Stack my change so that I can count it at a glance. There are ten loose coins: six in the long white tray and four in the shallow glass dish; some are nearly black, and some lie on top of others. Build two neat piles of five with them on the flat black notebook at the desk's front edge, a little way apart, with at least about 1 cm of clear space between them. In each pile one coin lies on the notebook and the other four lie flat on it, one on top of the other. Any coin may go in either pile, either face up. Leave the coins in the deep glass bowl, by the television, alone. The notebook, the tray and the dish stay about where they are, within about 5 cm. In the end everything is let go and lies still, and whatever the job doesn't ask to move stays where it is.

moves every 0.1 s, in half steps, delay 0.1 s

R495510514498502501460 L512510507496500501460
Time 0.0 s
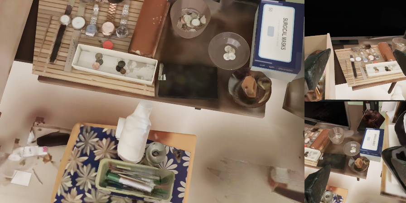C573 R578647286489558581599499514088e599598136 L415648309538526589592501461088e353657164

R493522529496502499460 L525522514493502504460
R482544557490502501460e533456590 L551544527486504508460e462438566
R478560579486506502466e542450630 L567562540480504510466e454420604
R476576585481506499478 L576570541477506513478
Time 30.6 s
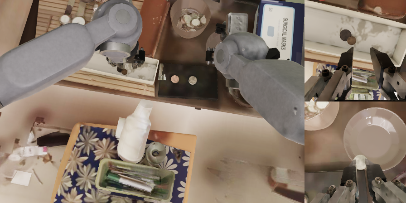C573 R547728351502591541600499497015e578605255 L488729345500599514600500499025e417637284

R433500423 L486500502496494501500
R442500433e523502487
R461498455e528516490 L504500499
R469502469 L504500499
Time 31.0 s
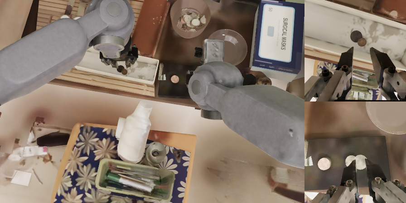C573 R535728337502591541600499498015e580602252 L485729346499599511600500503025e415639283

R486502485 L503500497e498512499
R494502493 L503500497e498512499
L505502496
hold
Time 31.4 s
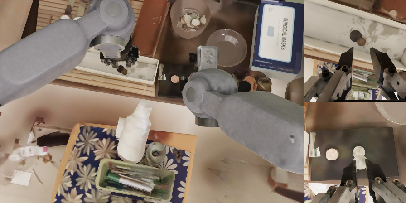C573 R533728335501591541600499498015e581603252 L485729346499599511600500503025e415640283

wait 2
R501514512 L498522501510516499510
R502528522 L494546500520530499510
R502532522e504540513 L492550488512524499507
R500528516e509542510 L500536484504514499500
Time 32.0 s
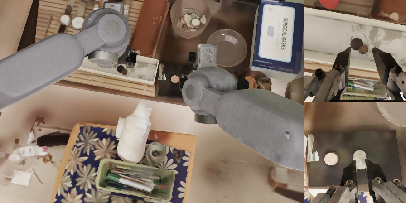C573 R533731337501591541600499498015e581605253 L484734347502598520600500491033e411642282

R498520509 L503518495502506499500e502486501
R499512504 L499516498e507480504
R501506502 L496508501
Re515520496 L496508499
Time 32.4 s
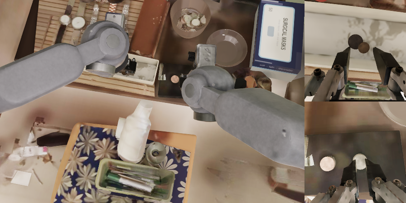C573 R533735339501591541600500498015e582611255 L485739346503598521599500486034e409641282

R499500502500498500514e519522495 L499508496500500500495
R498500499499500502512 L496512495500500500495
R500498500500500500509 L498512494498500501474e504488501
L498512492498500501477e507486502
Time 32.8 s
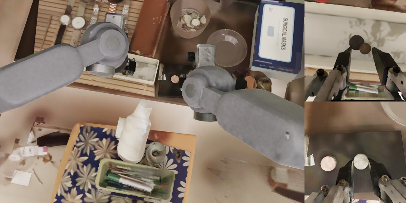C573 R533735339501591541600500498025e584613254 L484739346503597522599499487027e409641282

R501484502 L500510492499500502484
R501470502e516500489 L500510492498500501493
R510458499e527494478 L500510492498502501493
R519458493 L500510492498502501493
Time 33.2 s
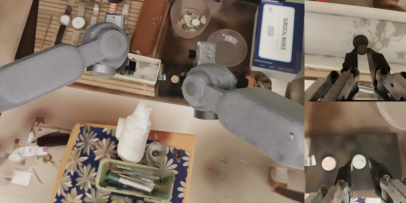C573 R533731339501591540600499498026e586613252 L484739347503597522599500487015e410639282

R547450481 L501496498
R567440471 L504482505
R592440464 L505462505
R598446458 L505444505
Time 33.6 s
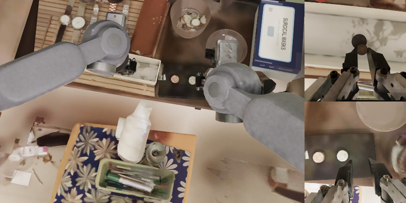C573 R543721334501591540600499499026e595608243 L485737346503598521599500486015e411638282

R593464460 L526444497504502499490
R578478466e536472434 L541452491506502498490
R553490475e515470458 L570474476506506498490
R539492485 L588490472508508498490e541516507
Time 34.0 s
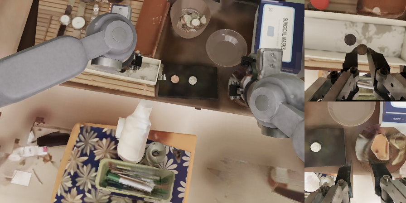C573 R560715327501591541600500498026e605604229 L490728345503597523599500486015e413634283

R518498491 L601500466510508497490e552526508
R505500496 L606504463507508496490
Re488478503 L594502466506508498490
Re485474504 L578498474508506498490
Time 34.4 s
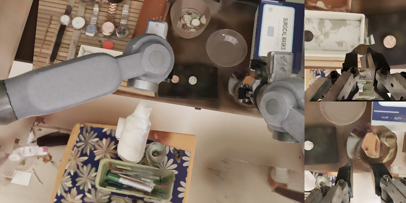C573 R563715325501591541600500498026e606603226 L511727339506595529598500480015e423637285

R504498501 L552500486506504498490
L534502489
L513500496
Re492488502 Le502510499
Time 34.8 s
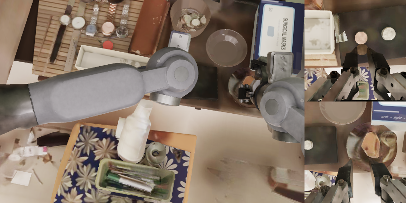C573 R564715325501591541600499498026e604600227 L521727336508594532597500477015e430638285

Re492488502 Le498510501
hold
hold
hold
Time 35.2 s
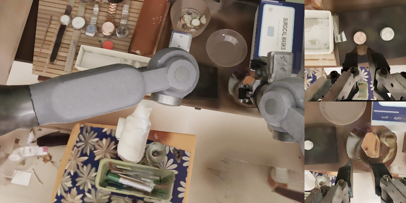C573 R564715325501591541600499498026e603599227 L521727336508594532597500478015e431639285

hold
L503514512
L504528524
L503532520
L500528515
L502518506
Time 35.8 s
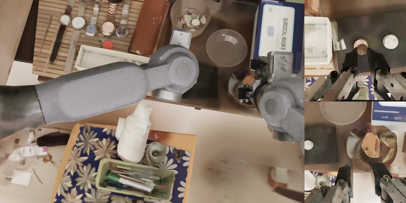C573 R564715325501591541600499498026e603599227 L521732339508594532597500478015e433641285

L500514500
L502508499
L502506499
L502502499500500500514
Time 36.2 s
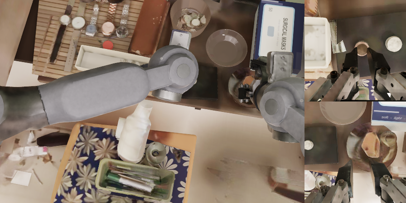C573 R564715325501591541600499498026e603599227 L521734340508594532598500478015e433642285

L499500498500500500511
L499500498500500500508
hold
L500486500
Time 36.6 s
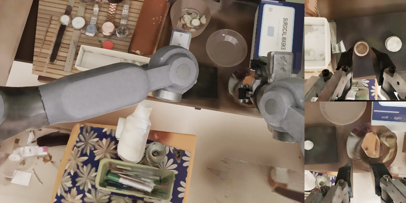C573 R564715325501591541600499498026e603599227 L521734340508594532598500478025e433642285

L500472500
L488464503502504499500
L477464506504506499500
L442480510506508498500
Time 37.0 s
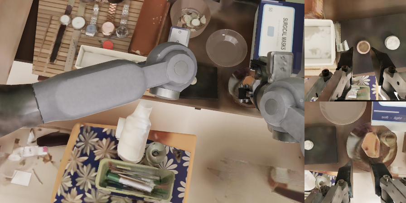C573 R564715325501591541600499498026e603599227 L519729340508594532597500477025e429640285

L420492510506512498500
L387500512506516498500
L379500513508520498500
L387504510506516498500e396462470
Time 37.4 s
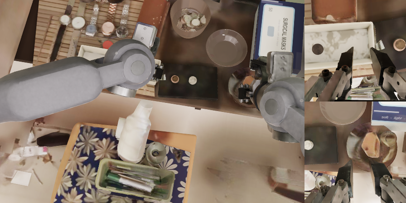C573 R564715325501591541600499498026e603599227 L500727344513592536595500468025e411637282

L408510505504514499500e421456470
L435506505504510501500
L455506502502506501500
L485502498
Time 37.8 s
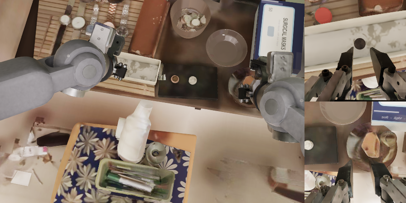C573 R564715325501591541600499498026e603599227 L483729346516591538592500460025e395632277

L496500499e500480500
Le504480501
hold
hold
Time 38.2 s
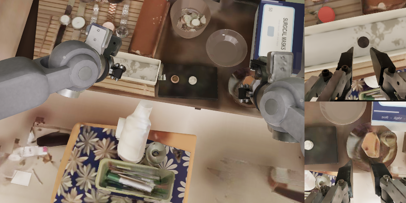C573 R564715325501591541600499498026e603599227 L481729346517591538591501459025e395630277

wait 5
L508524506
L516546514
L510550512
L501536512e525490510
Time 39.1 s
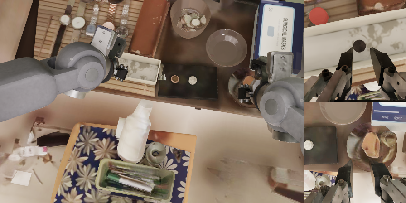C573 R564715325501591541600499498026e603599227 L484734347517591538591500458025e397631278

L498520509e521476507
L494512508
L493510504
L496510501
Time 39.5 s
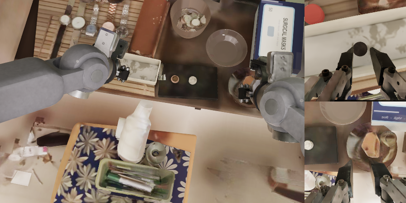C573 R564715325501591541600499498026e603599227 L485738349517591538591500458025e401630279

L497512497500500500494e509484502
L496512495500500500494e511480503
L493510496499500502484
L496510495498500501487
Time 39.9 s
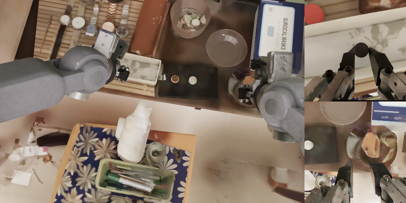C573 R564715325501591541600499498026e603599227 L485739349517590539591500459018e402628280

L498510494498500501492
L496510495498500501493e509486502
L498496501498500501493e513476503
L500482506499502502493
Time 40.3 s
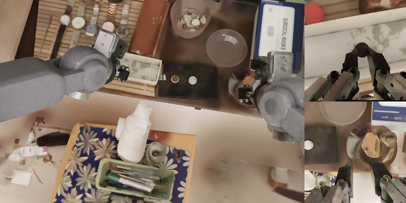C573 R564715325501591541600499498026e603599227 L485739349518590539591500459015e403626280

L502460506
L504444505
L522446498
L539456491e529460500
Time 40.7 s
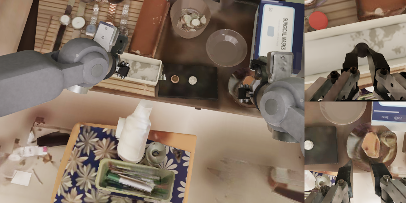C573 R564715325501591541600499498026e603599227 L485732349517591538591500459015e405621280

L569476481e552470508
L581490478
L592500473
L600500472500502500490
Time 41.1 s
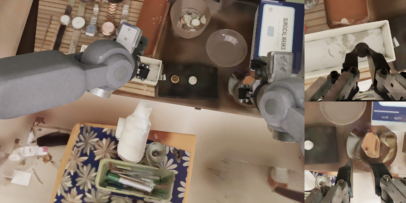C573 R564715325501591541600499498026e603599227 L500727345517591538591501458015e415617281

L604500471
L604500471499502498490e561540512
L591500477e549550511
L579502478499502498490
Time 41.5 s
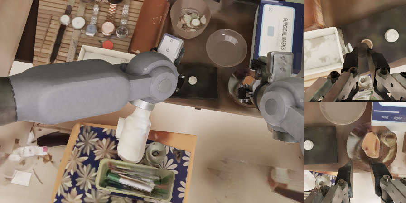C573 R564715325501591541600499498026e603599227 L520727339517591538590501457015e429621284

L554500485
L533500493e516534504
L513500501e501532504
L508502498
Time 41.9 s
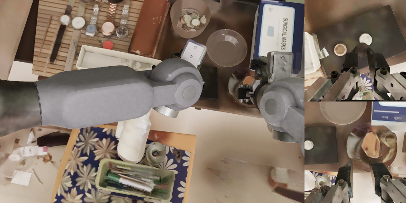C573 R564715325501591541600499498026e603599227 L530727336518591538590501456015e435627284

L499500502
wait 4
L509516510
L518528520
L515532517
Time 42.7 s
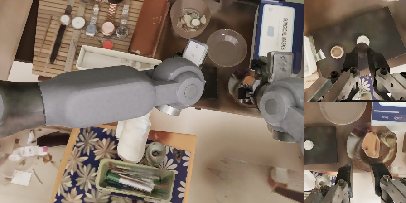C573 R564715325501591541600499498026e603599227 L532729337519591538590500456015e436630285

L506528515e511536501
L503520510e502530501
L504514499
L502506499
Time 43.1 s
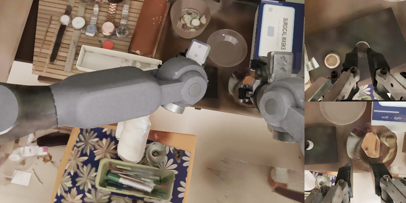C573 R564715325501591541600499498026e603599227 L534734339518591538590500456015e439635285

L504502499
L502500501500500500514
L502500499500500500511
L502500499500500500509
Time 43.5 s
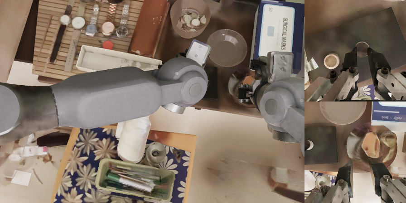C573 R564715325501591541600499498026e603599227 L534734339518591538590500456020e439635285

L502498499
L502484499
L502470499
L493460498
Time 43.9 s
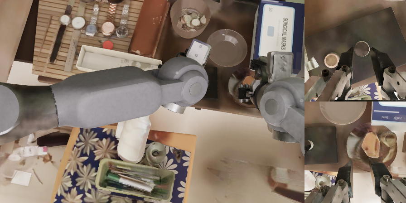C573 R564715325501591541600499498026e603599227 L534733339518591538590500456025e438634285

L479462493
L454444484e436474501
L435422474e414462497
L432430471
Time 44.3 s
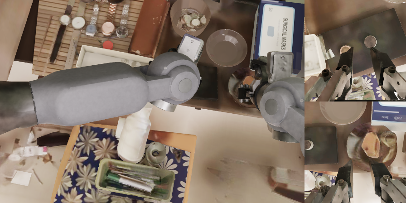C573 R564715325501591541600499498026e603599227 L526723337517591538590501457025e430630285

L436452470
L453478473
L470490483
L489498489
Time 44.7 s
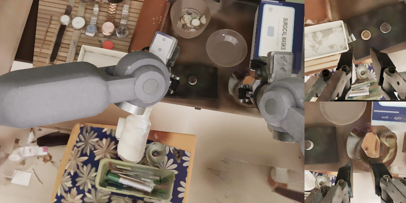C573 R564715325501591541600499498026e603599227 L514715333518591538590500456025e416624283

L495498497
hold
hold
hold
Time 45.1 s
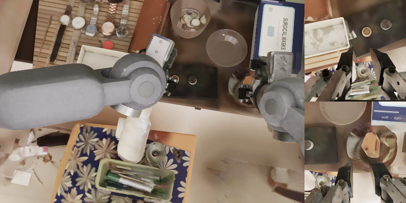C573 R564715325501591541600499498026e603599227 L513714332518591538590500456025e414624283

hold
hold
hold
hold
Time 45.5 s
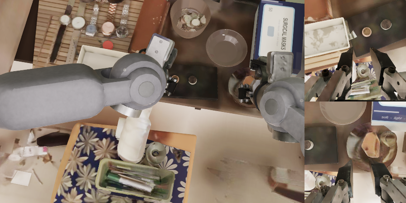C573 R564715325501591541600499498026e603599227 L513714332518591538590500456025e414624283

hold
hold
hold
hold
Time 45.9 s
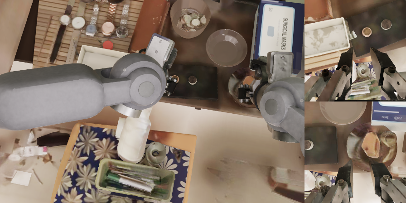C573 R564715325501591541600499498026e603599227 L513714332518591538590500456025e414624283

hold
hold
hold
hold
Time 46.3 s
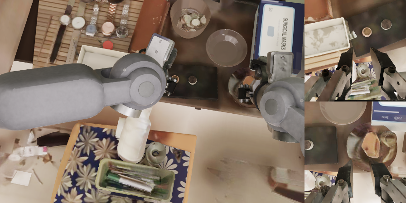C573 R564715325501591541600499498026e603599227 L513714332518591538590500456025e414624283

done
